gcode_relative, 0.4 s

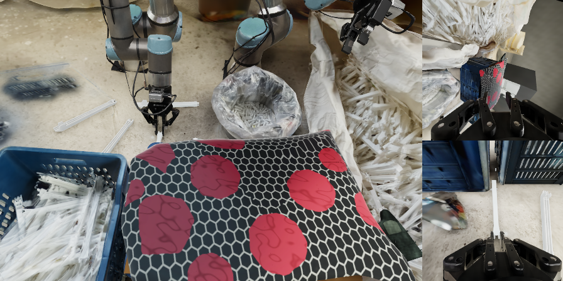R 379 -49 25, 50 2 -87, 4 -100 0, 18. L 318 462 423, 89 -29 -36, 42 22 88, 49. Camera 924 147 842, -55 -1 -84, -11 99 6

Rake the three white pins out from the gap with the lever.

T1 G91 G1 X-30.7 Y-1.8 Z1.4 A0.0 B0.5 C0.0 S0.0
T2 G91 G1 X0.0 Y0.0 Z0.0 A0.0 B0.0 C0.0 S48.6
